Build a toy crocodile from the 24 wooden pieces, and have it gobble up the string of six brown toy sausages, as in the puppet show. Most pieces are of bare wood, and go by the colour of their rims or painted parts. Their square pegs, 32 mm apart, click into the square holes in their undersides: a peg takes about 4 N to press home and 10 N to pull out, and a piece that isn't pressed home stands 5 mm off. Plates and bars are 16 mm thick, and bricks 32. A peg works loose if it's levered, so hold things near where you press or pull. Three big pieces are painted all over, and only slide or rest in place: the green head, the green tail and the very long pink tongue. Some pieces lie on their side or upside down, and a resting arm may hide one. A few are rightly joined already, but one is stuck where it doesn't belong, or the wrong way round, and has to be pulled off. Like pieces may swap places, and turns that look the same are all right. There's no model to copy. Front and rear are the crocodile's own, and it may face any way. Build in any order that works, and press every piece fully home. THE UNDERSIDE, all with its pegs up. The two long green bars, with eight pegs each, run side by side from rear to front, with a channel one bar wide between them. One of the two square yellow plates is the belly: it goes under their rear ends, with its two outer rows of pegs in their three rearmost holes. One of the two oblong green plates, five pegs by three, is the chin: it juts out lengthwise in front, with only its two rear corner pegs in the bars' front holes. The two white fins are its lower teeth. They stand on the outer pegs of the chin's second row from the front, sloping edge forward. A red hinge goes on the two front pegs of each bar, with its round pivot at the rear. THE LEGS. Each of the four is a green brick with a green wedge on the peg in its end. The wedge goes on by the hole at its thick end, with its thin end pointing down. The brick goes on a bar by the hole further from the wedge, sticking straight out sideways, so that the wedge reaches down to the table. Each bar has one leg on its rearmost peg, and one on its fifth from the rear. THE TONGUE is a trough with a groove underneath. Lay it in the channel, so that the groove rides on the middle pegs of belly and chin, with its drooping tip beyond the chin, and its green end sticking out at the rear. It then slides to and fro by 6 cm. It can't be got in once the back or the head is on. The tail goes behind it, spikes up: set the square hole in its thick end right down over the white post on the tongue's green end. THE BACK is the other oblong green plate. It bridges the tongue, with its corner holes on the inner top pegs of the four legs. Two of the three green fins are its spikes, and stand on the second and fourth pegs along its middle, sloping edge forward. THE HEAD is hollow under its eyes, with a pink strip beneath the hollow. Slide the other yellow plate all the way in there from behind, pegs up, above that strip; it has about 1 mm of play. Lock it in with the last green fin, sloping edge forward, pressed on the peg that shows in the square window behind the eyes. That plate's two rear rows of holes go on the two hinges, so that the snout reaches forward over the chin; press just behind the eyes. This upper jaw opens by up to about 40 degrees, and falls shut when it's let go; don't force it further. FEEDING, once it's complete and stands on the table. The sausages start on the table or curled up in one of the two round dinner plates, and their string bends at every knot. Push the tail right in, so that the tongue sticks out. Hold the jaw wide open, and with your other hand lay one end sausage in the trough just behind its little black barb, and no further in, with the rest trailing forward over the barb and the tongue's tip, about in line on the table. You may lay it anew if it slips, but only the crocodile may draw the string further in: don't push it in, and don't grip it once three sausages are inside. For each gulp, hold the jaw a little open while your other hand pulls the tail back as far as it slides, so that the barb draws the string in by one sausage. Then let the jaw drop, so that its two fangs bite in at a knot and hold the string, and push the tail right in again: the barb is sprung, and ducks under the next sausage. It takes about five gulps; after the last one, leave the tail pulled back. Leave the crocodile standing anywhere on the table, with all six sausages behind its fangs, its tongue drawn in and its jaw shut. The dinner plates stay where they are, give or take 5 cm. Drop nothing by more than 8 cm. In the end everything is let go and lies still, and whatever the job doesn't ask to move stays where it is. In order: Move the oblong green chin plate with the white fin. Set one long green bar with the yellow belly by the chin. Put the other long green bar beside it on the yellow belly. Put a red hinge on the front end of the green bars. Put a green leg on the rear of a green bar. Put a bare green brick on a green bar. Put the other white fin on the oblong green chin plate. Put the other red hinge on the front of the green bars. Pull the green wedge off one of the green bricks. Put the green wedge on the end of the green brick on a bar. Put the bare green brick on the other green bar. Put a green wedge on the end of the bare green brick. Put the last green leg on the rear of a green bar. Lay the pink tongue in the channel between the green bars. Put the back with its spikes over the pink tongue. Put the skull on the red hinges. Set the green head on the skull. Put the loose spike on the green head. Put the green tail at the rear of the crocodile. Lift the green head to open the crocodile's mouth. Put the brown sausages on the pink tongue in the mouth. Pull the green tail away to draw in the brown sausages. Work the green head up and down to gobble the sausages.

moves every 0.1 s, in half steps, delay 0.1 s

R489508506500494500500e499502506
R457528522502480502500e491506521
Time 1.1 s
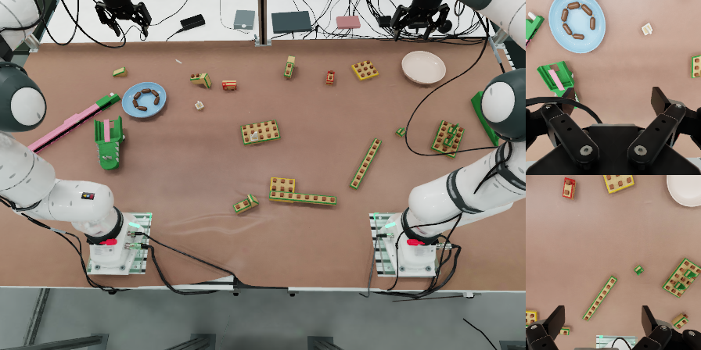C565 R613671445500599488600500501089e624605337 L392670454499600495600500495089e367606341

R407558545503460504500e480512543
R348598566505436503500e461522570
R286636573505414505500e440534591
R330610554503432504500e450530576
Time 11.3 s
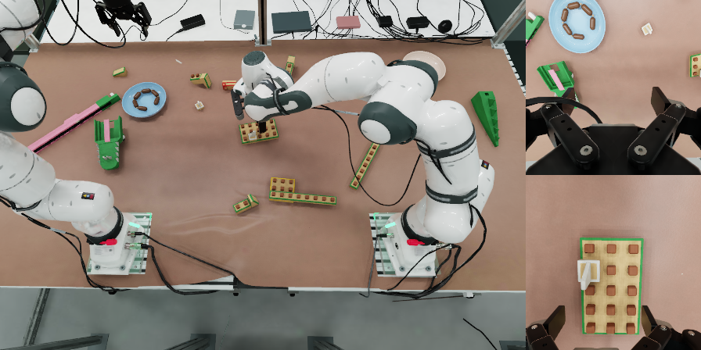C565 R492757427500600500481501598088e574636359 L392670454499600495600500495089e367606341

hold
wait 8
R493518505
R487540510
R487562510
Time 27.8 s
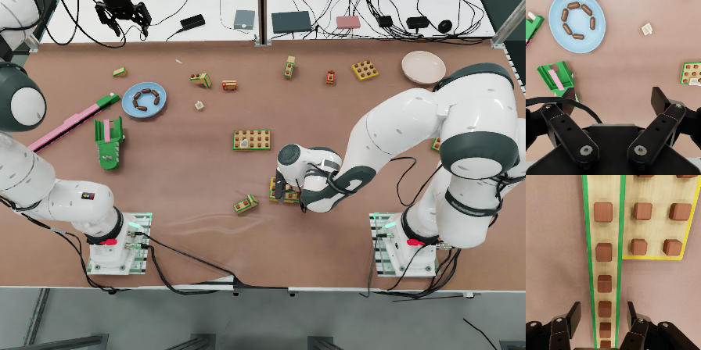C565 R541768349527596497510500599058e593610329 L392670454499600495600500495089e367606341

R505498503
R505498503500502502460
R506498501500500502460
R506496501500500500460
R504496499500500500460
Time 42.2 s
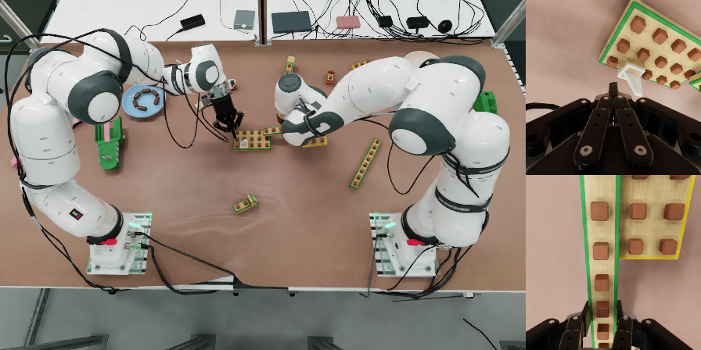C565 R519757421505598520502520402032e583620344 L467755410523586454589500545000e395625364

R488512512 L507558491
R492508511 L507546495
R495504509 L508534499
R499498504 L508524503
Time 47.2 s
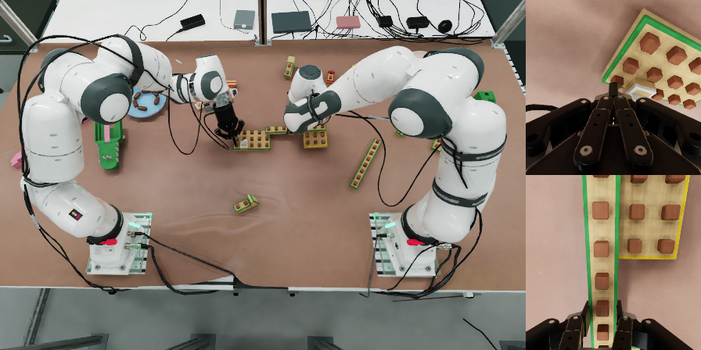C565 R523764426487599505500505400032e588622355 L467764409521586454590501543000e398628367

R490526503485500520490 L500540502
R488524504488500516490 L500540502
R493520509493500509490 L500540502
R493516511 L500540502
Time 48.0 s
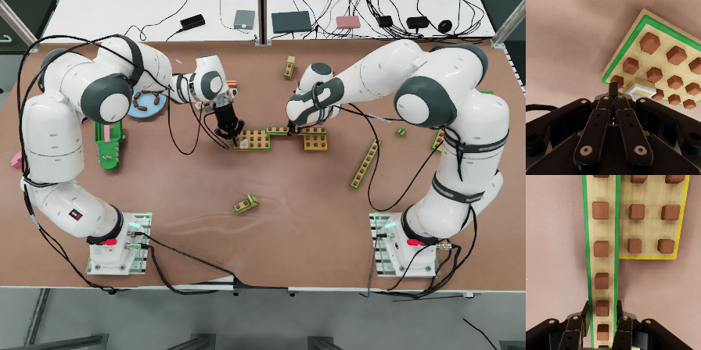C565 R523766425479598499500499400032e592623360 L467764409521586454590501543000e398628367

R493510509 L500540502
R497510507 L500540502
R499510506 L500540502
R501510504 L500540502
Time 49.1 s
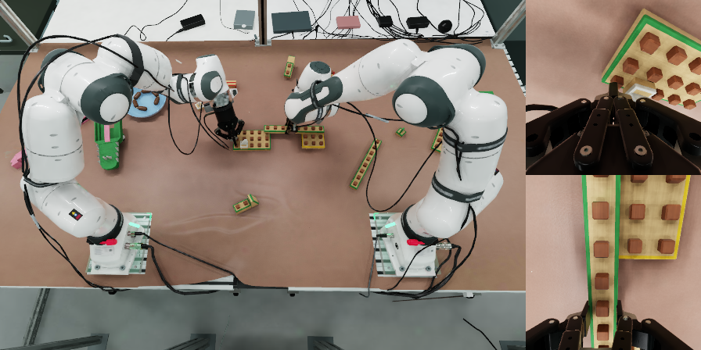C565 R520765427478598500501501400032e590624359 L467764409521586454590501543000e398628367

R492440483525498460490 L500540502
R491434477526500458490 L500540502
R493430479528500458490 L500540502
R502430488530500457490 L500540502
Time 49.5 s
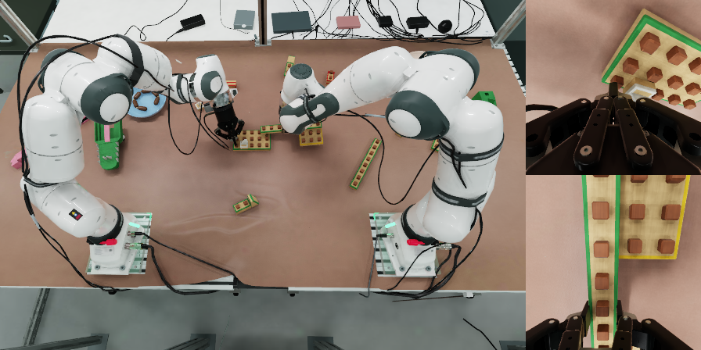C565 R516760425496599512505513401032e585623352 L467764409521586454590501543000e398628367

R514444496522502469490 L500540502
R520456501515504480490 L500540502
R527468508510504486490 L500540502
R534472513507504489490 L500540502
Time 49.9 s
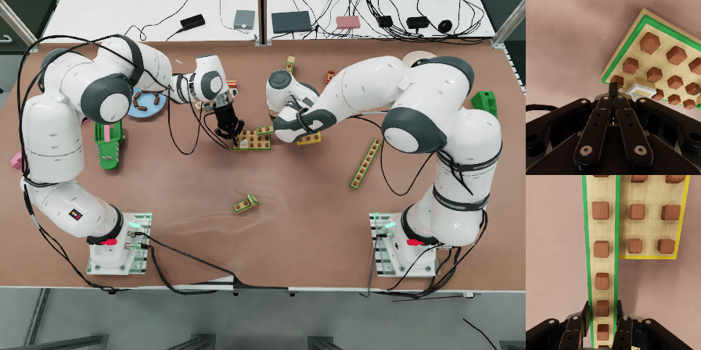C565 R513757423506598520508519402032e581622346 L467764409521586454590501543000e398628367

R532474510507504491490 L500540502
R527474506507504491490 L500540502
R520476501505504493490 L500540502
R511480494 L500540502
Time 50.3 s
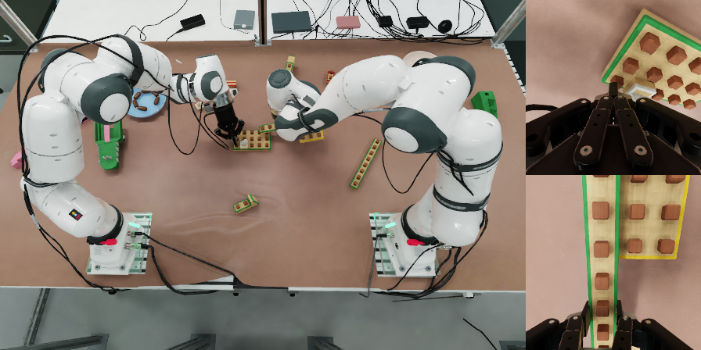C565 R517755426510597522507521402032e582622346 L467764409521586454590501543000e398628367

R507486493 L500540502
R505494493 L500540502
R505502495 L500540502
R506506497 L500540502
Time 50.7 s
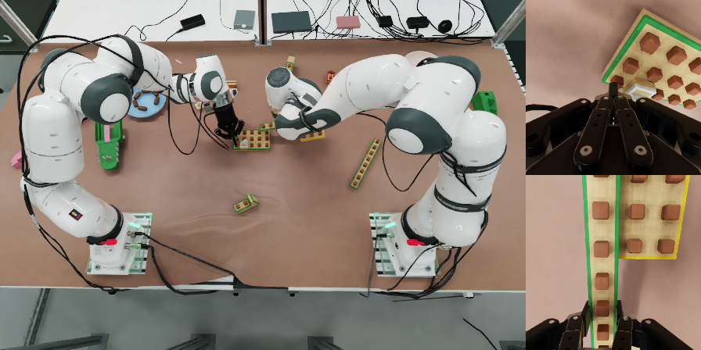C565 R517753425511597522506522403032e583620345 L467764409521586454590501543000e398628367

R504506499 L500540502
L500540502
L500540502
R496500503 L500540502
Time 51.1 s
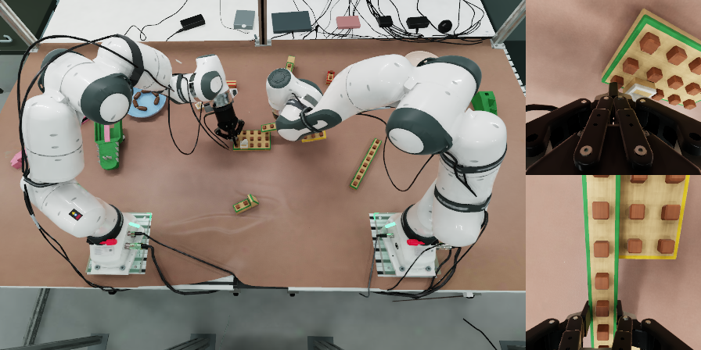C565 R518753424511597522506521402032e583620345 L467764409521586454590501543000e398628367

R494500503 L500540502
R494500503 L500540502
R496500503 L500540502
L500540502
L500540502
L500540502
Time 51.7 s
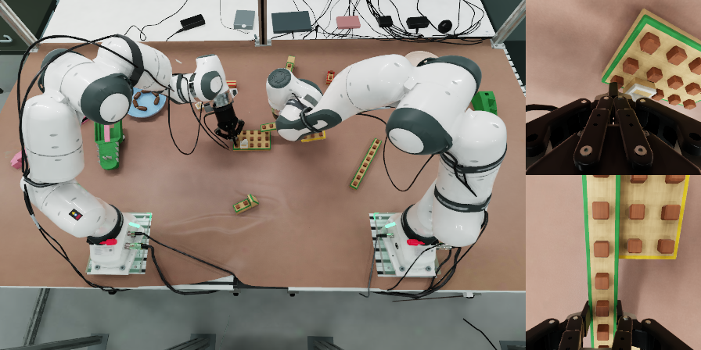C565 R517753425510597522506522403032e583620345 L467764409521586454590501543000e398628367

L500540502
R500510500 L500540502
R500516500 L500540502
R500522500 L500540502
R500526500500500498490 L500540502
R498530502 L500540502
R494532503 L500540502
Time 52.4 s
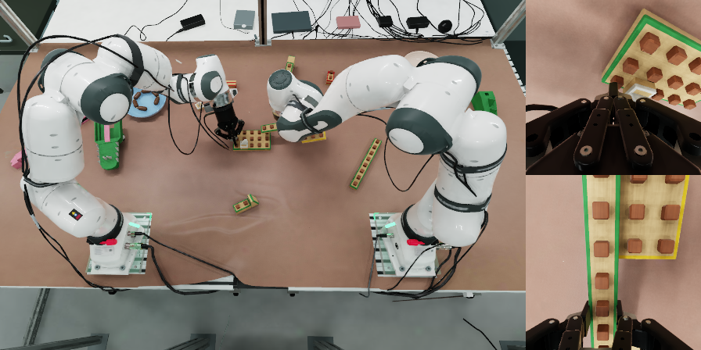C565 R518755424511597522506521403032e582621345 L467764409521586454590501543000e398628367

R493532505 L500540502
R493528505 L500540502
R493522505 L500540502
R493518505 L500540502
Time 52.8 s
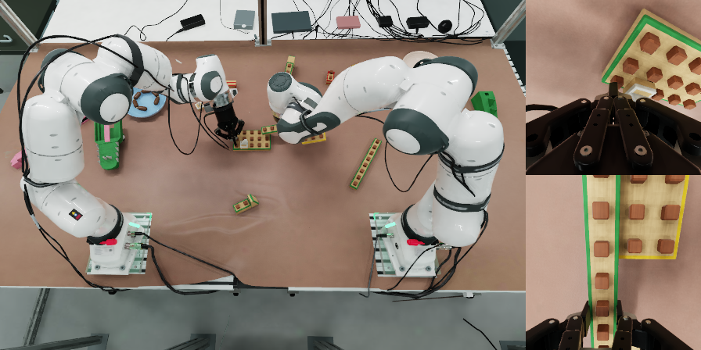C565 R518757424511597522507521403032e581621345 L467764409521586454590501543000e398628367

R493514505 L500540502
R493512505 L500540502
R493508505 L500540502
R493506505 L500540502
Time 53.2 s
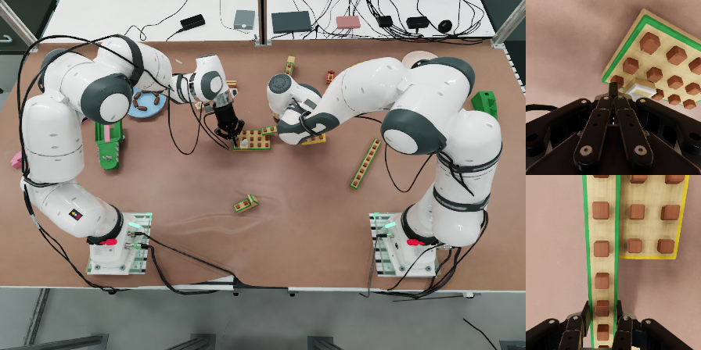C565 R518758424511597522507521403032e581622346 L467764409521586454590501543000e398628367

R492502503 L500540502
R496500503 L500540502
L500540502
L500540502
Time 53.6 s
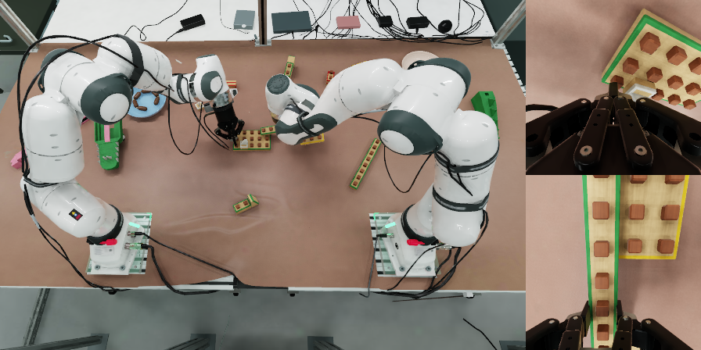C565 R517759425511597523507522403032e580623346 L467764409521586454590501543000e398628367

R504498497 L500540502
R504498497 L500540502
R504498497 L500540502
R504498497 L500540502
R504498497 L500540502
R504498497 L500540502
R502498498 L500540502
R501498496 L500540502
R501498496 L500540502
R501498496 L500540502
R502498498 L500540502
R502498498 L500540502
L500540502
L500540502
L500540502
L500540502
R502504498 L500540502
R502510498 L500540502
R502516498 L500540502
R502520498 L500540502
R502520498 L500540502
R500518500 L500540502
R503518506 L500540502
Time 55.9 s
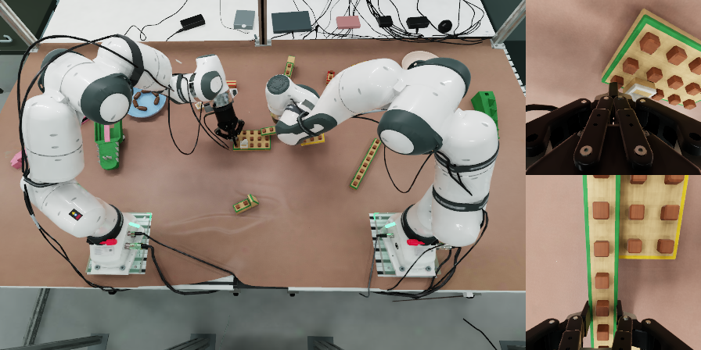C565 R518760424512597522507521402032e580623346 L467764409521586454590501543000e398628367

R505516509 L500540502
R510516513 L500540502
R512516514 L500540502
R512516514e488508500 L500540502
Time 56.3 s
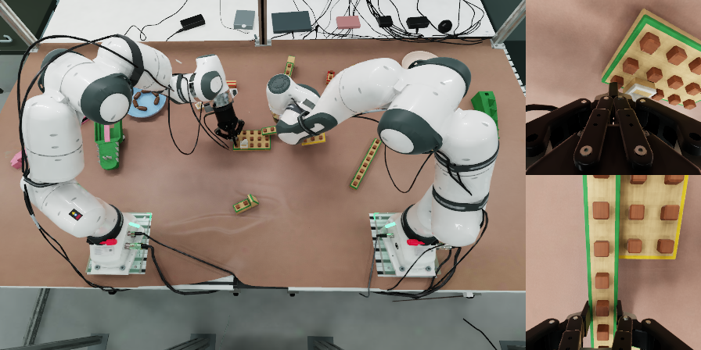C565 R519760425512597521505521402032e580623347 L467764409521586454590501543000e398628367

R512516514e488508498 L500540502
R514516516 L500540502
R519516518 L500540502
R514516514 L500540502
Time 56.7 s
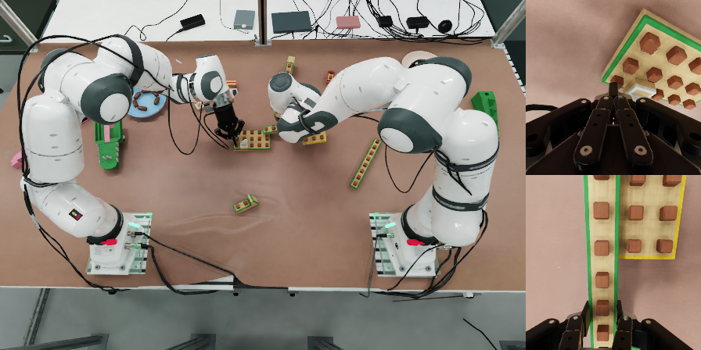C565 R521760427512597521505521402032e580623347 L467764409521586454590501543000e398628367

R505516509 L500540502
R501522504495498509490 L500540502
R498526502488500518490 L500540502
R501532504483500525490 L500540502
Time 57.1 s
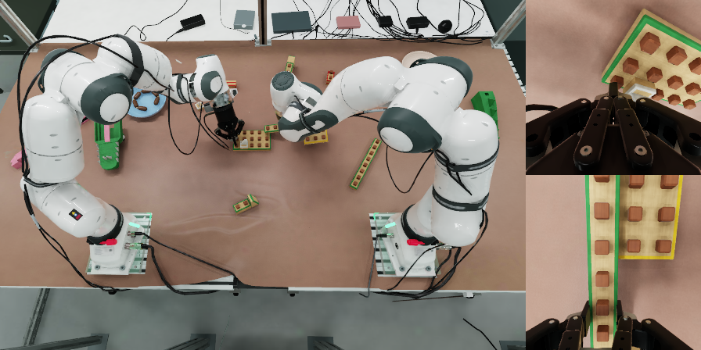C565 R522761426510598519504518402032e581623348 L467764409521586454590501543000e398628367

R501532508482500529490 L500540502
R503532508482500529490 L500540502
R503530506482500529490 L500540502
R500522502487500522490 L500540502
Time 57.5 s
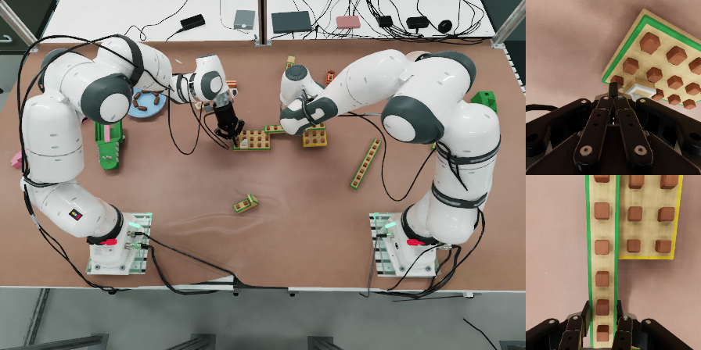C565 R522764427497600507500507400032e585623354 L467764409521586454590501543000e398628367

R496522503487500522490 L500540502
R494524499487500522490 L500540502
R494524499491498520490 L500540502
R499522504496498513490 L500540502
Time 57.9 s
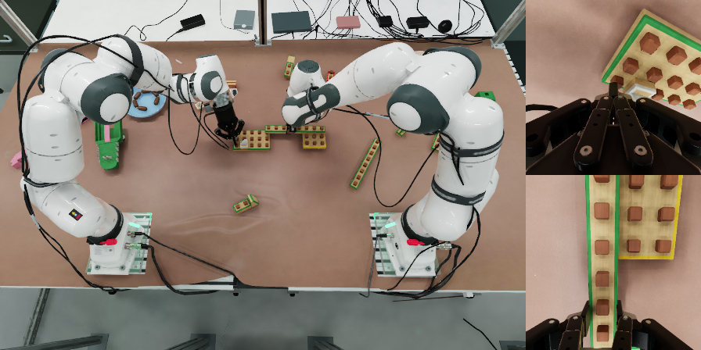C565 R522765426487599499500499400032e588624358 L467764409521586454590501543000e398628367

R499522506499500506490 L500540502
R497522505 L500540502
R494520503 L500540502
R494520503 L500540502
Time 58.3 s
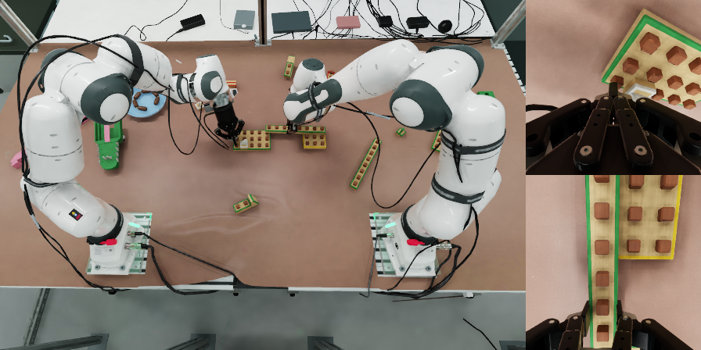C565 R522765426486599497500497400032e590624360 L467764409521586454590501543000e398628367

R497520505 L500540502
R497516505 L500540502
R499512504 L500540502
R500510502 L500540502
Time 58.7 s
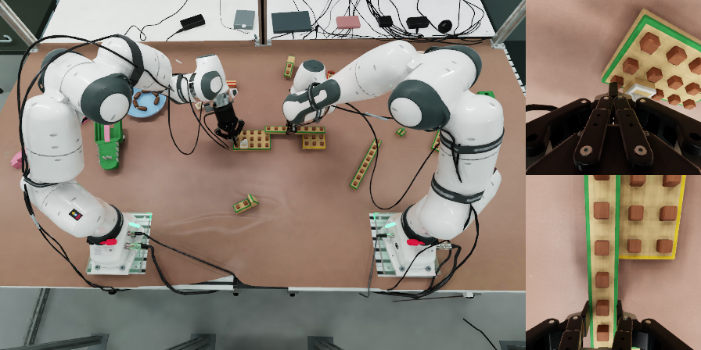C565 R522766427484599498499498400032e589624360 L467764409521586454590501543000e398628367

R500510502 L500540502
R500510502 L500540502
R500500500 L500540502
R500490500 L500540502
R500478500502500498490 L500540502
R498468498503500493490 L500540502
R493456497512498482490 L500540502
R489444495520498471490 L500540502
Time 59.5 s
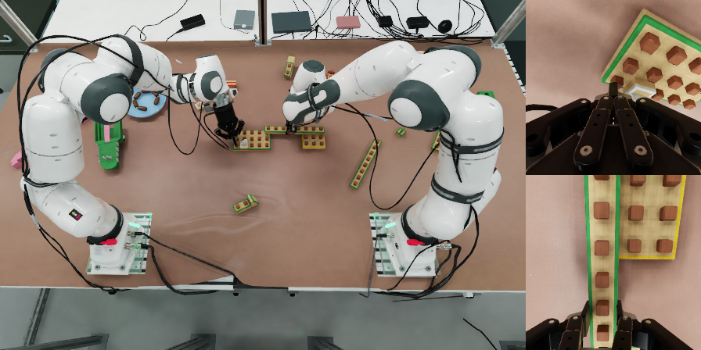C565 R521766427485599499501499400032e588624358 L467764409521586454590501543000e398628367

R489434492527498462490 L500540502
R488428488529498460490 L500540502
R492424489530500457490 L500540502
R501424496530500457490 L500540502
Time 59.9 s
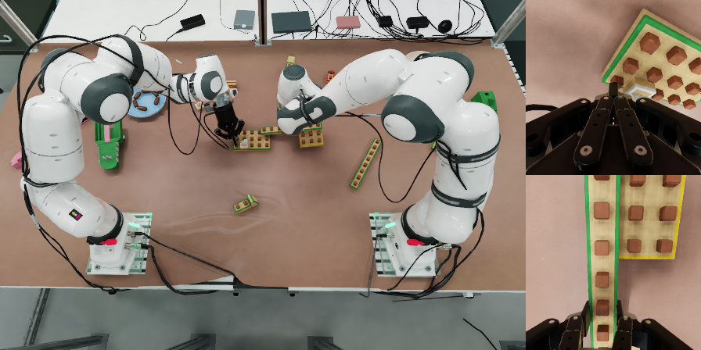C565 R516761424502599512506512401032e582624351 L467764409521586454590501543000e398628367

R511436505524502468490 L500540502
R518448514517504479490 L500540502
R525460521510506486490 L500540502
R532466524508506489490 L500540502
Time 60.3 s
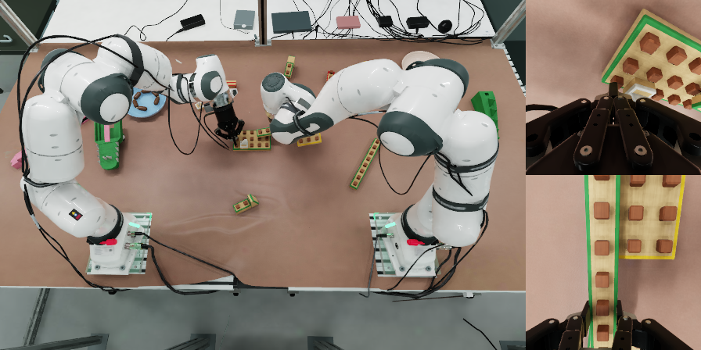C565 R514757422512597520509519402032e579623346 L467764409521586454590501543000e398628367

R529468522507506491490 L500540502
R525468519507506491490 L500540502
R518470512505506493490 L500540502
R511476505503504495490 L500540502
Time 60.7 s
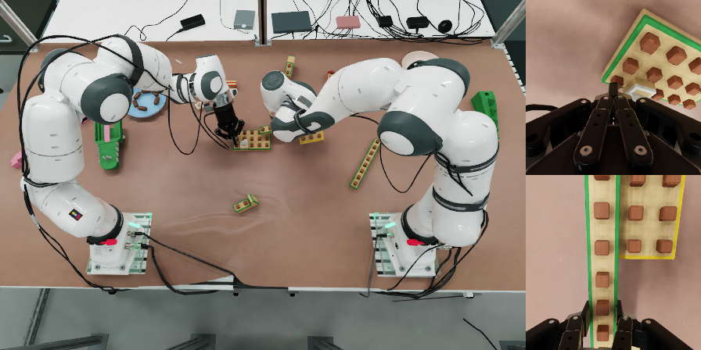C565 R517755425516596521507520402032e580623346 L467764409521586454590501543000e398628367

R506484499 L500540502
R503494495 L500540502
R501500496 L500540502
R501506496 L500540502
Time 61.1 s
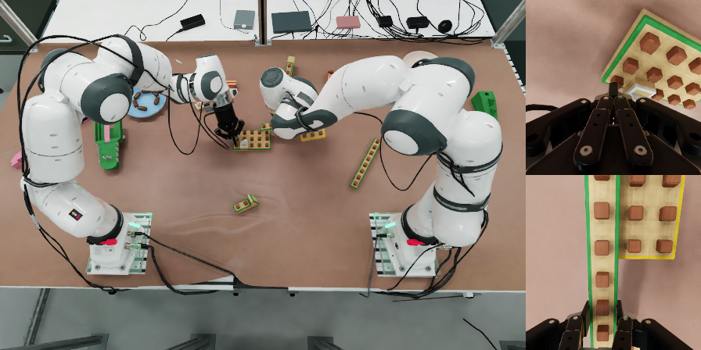C565 R517753425517596522506521402032e581622345 L467764409521586454590501543000e398628367

R501506496 L500540502
R502506498 L500540502
R502504498 L500540502
L500540502
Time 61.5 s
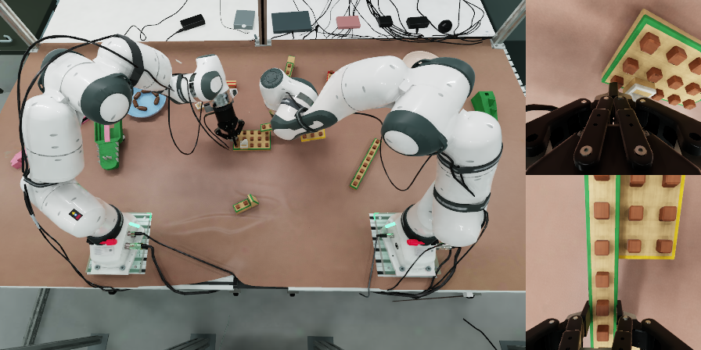C565 R518753425517596522506521402032e581622345 L467764409521586454590501543000e398628367

L500540502
L500540502
L500540502
R498510500 L500540502
R498516500 L500540502
R496522501502500500490 L500540502
R494526501 L500540502
